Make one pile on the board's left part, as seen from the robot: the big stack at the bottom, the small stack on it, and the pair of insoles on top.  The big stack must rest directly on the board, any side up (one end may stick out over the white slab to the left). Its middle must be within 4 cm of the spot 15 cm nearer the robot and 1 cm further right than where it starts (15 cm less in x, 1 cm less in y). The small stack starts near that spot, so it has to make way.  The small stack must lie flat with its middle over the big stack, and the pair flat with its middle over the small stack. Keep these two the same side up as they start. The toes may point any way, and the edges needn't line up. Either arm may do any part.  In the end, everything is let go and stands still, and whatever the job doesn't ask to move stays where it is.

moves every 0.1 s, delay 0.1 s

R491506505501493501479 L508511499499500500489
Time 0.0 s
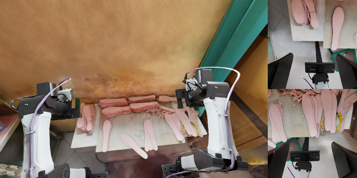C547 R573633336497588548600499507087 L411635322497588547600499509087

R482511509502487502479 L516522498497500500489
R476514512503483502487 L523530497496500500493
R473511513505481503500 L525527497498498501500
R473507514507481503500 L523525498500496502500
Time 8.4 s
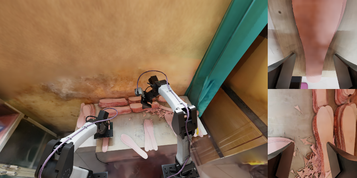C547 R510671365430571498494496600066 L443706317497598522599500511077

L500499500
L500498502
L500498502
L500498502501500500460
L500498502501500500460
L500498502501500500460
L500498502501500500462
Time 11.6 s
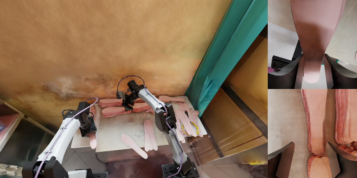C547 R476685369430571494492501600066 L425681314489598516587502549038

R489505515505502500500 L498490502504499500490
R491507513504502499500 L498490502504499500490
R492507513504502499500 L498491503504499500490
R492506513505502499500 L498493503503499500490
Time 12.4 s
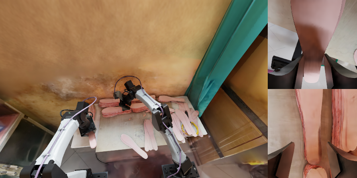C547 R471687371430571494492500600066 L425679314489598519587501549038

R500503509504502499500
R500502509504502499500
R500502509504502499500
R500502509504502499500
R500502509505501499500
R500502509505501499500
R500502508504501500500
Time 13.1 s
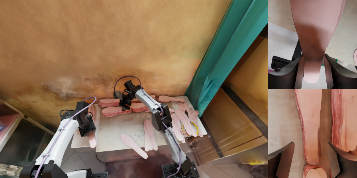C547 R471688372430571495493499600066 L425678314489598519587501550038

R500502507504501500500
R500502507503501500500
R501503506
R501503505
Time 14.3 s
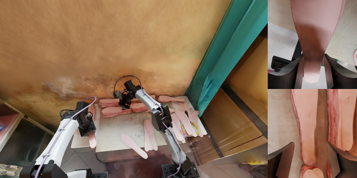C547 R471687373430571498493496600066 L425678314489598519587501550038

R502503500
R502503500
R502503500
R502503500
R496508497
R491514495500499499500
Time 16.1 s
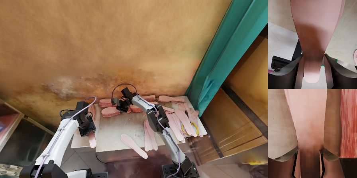C547 R464704370430571496491497600028 L425678314488598519587501550038

R500505501501500500473
R501497499
R501489496
R503474489499501500490
R504460483497501499490
R508454470495502499490
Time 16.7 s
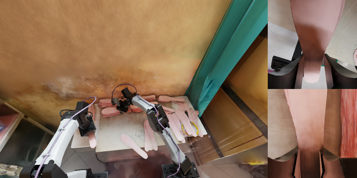C547 R465704370431572496492498600027 L425678314489598519587501550038

R510450460493503499490
R511450458493503500490
R511458458494504501490
R512469456493504501490
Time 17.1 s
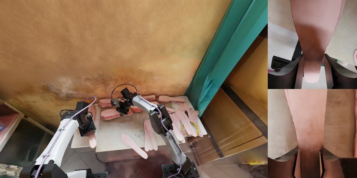C547 R468696358433574491495507600027 L425678314488598519587501550038

R513477455493504501490
R508483460494504502490
R506485463495504504490
R504487468496504505490
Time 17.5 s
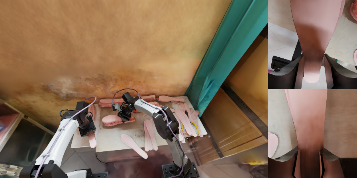C547 R473698343436576485499519598027 L425678314489598519587501550038

R500484480499503506490
R496487491502502507490
R493490498503501507490
R495494498503500506490
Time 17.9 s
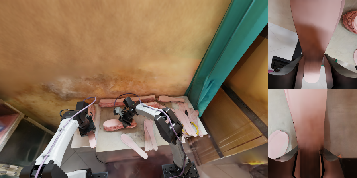C547 R475702337436576485503522597027 L425678314489598519587501550038

R494493498503500506490
R495494498503499506490
R495492498502499505490
R495492498502499505490
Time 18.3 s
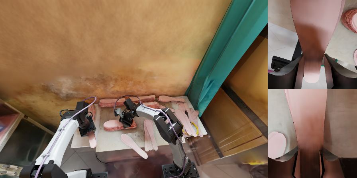C547 R475704337435575486503521598027 L425678314489598519587501550038

R496494498502499504490
R497497497501499504490
R498499497
R499501496
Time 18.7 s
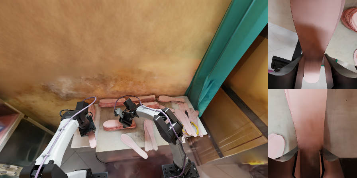C547 R474704338433573487503520598027 L425678314489598519587501550038

R500501495
R501501494
R502501494
R503501494
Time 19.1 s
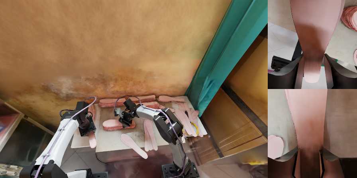C547 R473704338432572488502519598027 L425678314489598519587501550038

R503501494
R503501494
R503501494
R503501494
R503501494
R503501493
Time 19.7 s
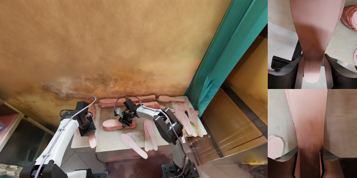C547 R473704338432572488502519598027 L425678314489598519587501550038

R504498493498500499540
R504496494499500499540
R504494494499500499533
R506496496
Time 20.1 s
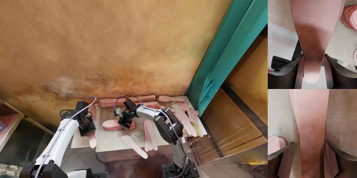C547 R472703338431571487501520598065 L425678314489598519587501550038

R506485496
R506474497
R506459497
R504444498
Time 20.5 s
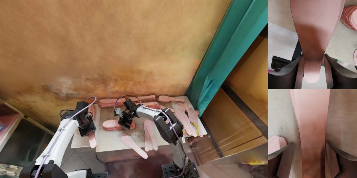C547 R474703336433572485502522598065 L425678314489598519587501550038

R502433501
R507429499503503499500 L509500504500496500490
R516434494503507496500 L517501508500491500490
R523440491502509494500 L522502511500488500490
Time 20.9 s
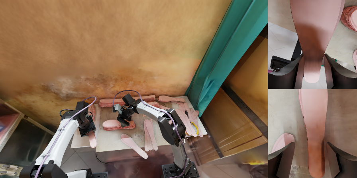C547 R474687338433573488504520598065 L426678315489597520585499552038

R533451488502512492500 L526505513499485501490
R539460487502513492500 L526508513498481502490
R547468485502515491500 L526508513497479504490
R552478483501516490500 L526507513497478504490
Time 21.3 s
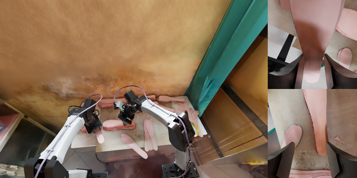C547 R482676334437577496515517597065 L437678321489597521578496562038

R555484485501517489500 L525508511497477505490
R556488488502517489500 L524508510497477505490
R542489492502513492500 L513508504496482505490
R542489492502513492500 L513508504496482505490
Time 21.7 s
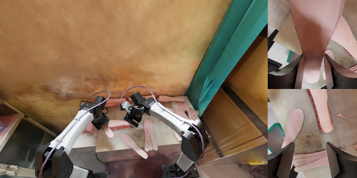C547 R495673330444583505529514594065 L447678326487597519566495575038

R545489491503514492500 L515509504496482506490
R554490487502516490500 L522509507496481506490
R542488490503512492500 L514510503495485506490
R542488490503512492500 L512510503495484506490
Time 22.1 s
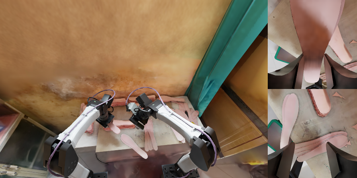C547 R506672327451586513541510591065 L455679331485597517554494584038

R545491488502513491500 L514510503495483506490
R554492485501515490500 L520511506495482507490
R543491489502512492500 L514511501495486507490
R538491489502511493500 L512514500495485507490
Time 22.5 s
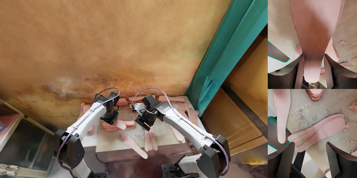C547 R517670325458589519551505586065 L463679335484598514541494591038

R533494490501510493500 L510515499495484507490
R534495489501510493500 L513517502495484507490
R532494490501509494500 L512518500495486507490
R525494492501507495500 L504515496494490508490
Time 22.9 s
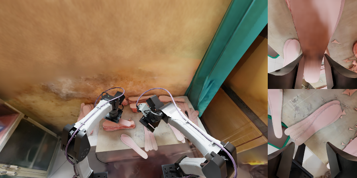C547 R524669323464591522557502582065 L469681338482598511528494596038

R518495494501505496500 L499516494495493508490
R514496495501503497500 L497517493495496508490
R512496495501503498500 L496520493495498508490
R511496495501503498500 L497521493494499508490
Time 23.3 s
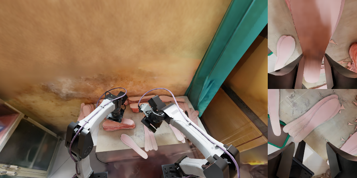C547 R525669322465591523558502581065 L471682339482598510522494597038

R511496495501502498500 L497522494495500508490
R511495495501502498500 L498522495495500507490
R511495495 L498522496496500507490
R511495495 L497520496496501507490
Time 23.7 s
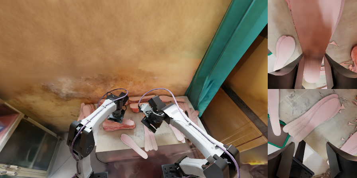C547 R526669322466591523559502581065 L471684338481598508521496598038

R511495496501502498500 L497518496497501507490
R511495496501502499500 L496516495497501507490
R509496497 L495516495497501507490
R508496497 L495516495496501507490
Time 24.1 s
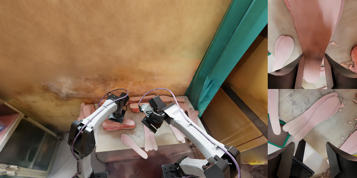C547 R527669322466591523559502580065 L472685339481598508521496598038

R507497497 L494516495496501507490
R507497497 L494516495496501507490
R507497497 L494515495496501507490
R507497497 L494515495496501507490
R507497497 L494515495496501507490
R506497498 L494515494496501507490
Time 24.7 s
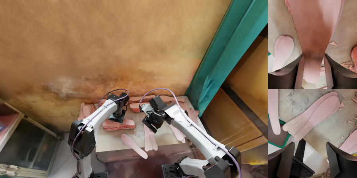C547 R527668321466591523560502580065 L472685339481598508521496598038

R504499499 L494515495496501507490
R502500499 L495513495497501506490
R501501500 L495510495497501505490
L495509494498501505490
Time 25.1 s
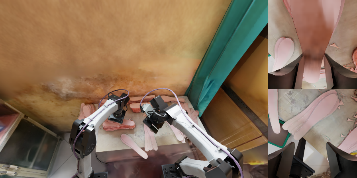C547 R528668321467591524560501580065 L472687339479597507521497598038

L496509494498501505490
L496509494497500505490
L496509494497500505490
L495509495497500504490
L495509494497501504490
L495509494497501505490
L495509494497501505490
L495509494497501505490
L495509494497501504490
L495509494497501505490
L495512495497501504490
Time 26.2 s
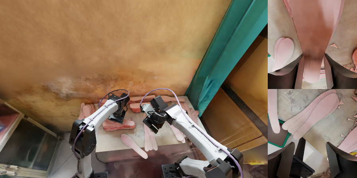C547 R528668321467591524560501580065 L472687339479597508521497598038

L494515495497501504490
L494516495497501504490
L494518495497500504490
L495519496497500504490
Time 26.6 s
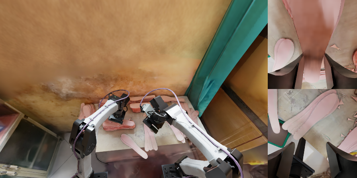C547 R528668321467591524560501580065 L471688339478597507521497598038

L495519496497500503490
L495520496498501503490
L495520495498501503490
L495518496498500503490
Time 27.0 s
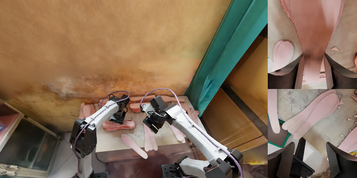C547 R528668321467591524560501580065 L471691338478597507521498598038

L496517497498500503490
L496518497498500503490
L495519495497501503490
L494520495497501503490
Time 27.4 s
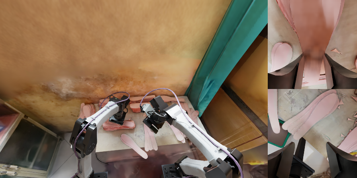C547 R528668321467591524560501580065 L471693339478597507521498598038

L495519495498501503490
L495519495498500503490
L495519495497500503490
L495521494497500503490
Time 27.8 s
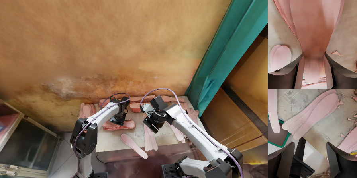C547 R528668321467591524560501580065 L471695339478597508521497598038

L495522494497501503490
L500500500500500500490
L500500500
hold
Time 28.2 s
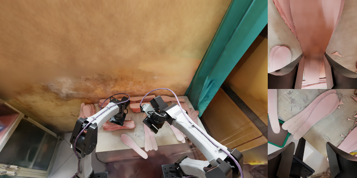C547 R528668321467591524560501580065 L471696339478597508521497598038

hold
L500499500500500500515
L500497500500500500515
L500484500500500500514
L500472500
R490503498500500500519 L494460496
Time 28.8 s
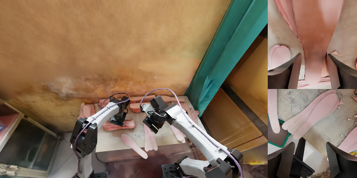C547 R528668321467591524560501580065 L472693341479597510521495598052

R480507495501500501519 L486456490498502501500
R473510494501501501512 L481455484496503502500
R465512494501502503500 L469460480497506502519
R460512497502504503500 L459467477498508501519
